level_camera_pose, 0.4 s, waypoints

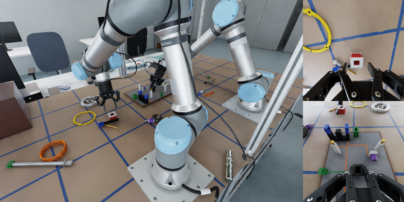R 3 531 1027, -44 82 -37, -64 0 77, 31. L -249 512 718, 13 97 -23, 87 0 49, 62. Camera 579, -1 54 84, 100 1 0
R501633507456582463436500577031 L438628430513597477587500549062

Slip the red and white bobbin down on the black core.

R501633507456582463436500577000 L439641426513597477587500549063
